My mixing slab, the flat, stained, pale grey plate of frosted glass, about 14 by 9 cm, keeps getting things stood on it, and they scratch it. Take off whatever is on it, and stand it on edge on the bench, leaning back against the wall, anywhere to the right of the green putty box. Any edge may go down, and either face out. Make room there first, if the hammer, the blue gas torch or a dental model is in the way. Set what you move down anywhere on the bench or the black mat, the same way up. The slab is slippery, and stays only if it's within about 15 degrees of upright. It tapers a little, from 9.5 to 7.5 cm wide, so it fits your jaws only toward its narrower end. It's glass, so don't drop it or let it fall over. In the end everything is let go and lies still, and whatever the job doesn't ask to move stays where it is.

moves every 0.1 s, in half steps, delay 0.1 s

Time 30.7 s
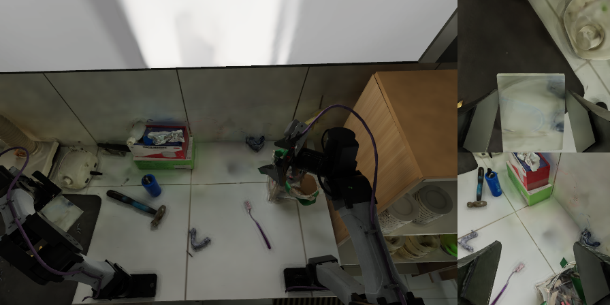C559 R531663342418527550551496586087 L348721330465584541563489577080

R499502486494492500500 L547404515534514522490
R497500492496494500500 L563396512538516523490
R498498494 L547398515536512523490
R498496496 L547398519538512523490
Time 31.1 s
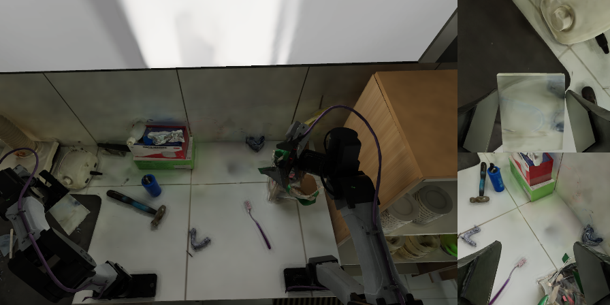C559 R531664341417529548549497587087 L357715330464578550568486571080

R498494498 L555404518539512521490
L571404515539514521490
L551410516535510518490
R500506504 L553410518537510521490
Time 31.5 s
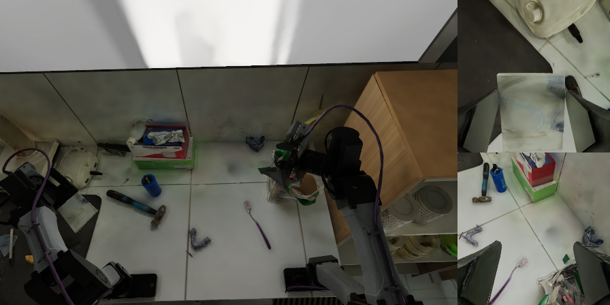C559 R531663340416528546547496588087 L367708331463571560574483565080

R500506504 L559420518535508518490
R500504502 L577422517537510519490
L551420514535504518490
L545418513535502520490
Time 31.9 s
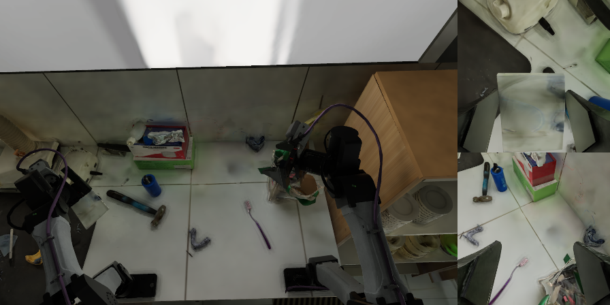C559 R531663340416529546547497588087 L380704333468565569580480557080

L547420513537500521490
L565420517539504521490
L545422511537500519490
L539418513539496519490
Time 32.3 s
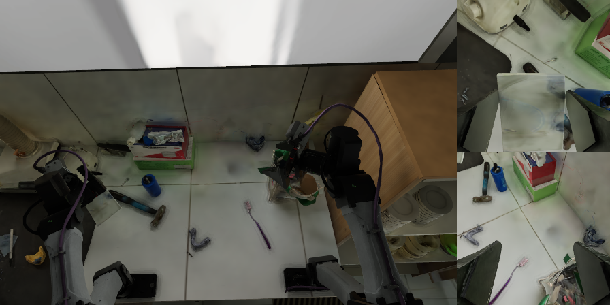C559 R531663340416529546547497588087 L392701335470558576585480549080

L543418513539496517490
L559416514543500517490
L539416511541496513490
L533414510543492513490
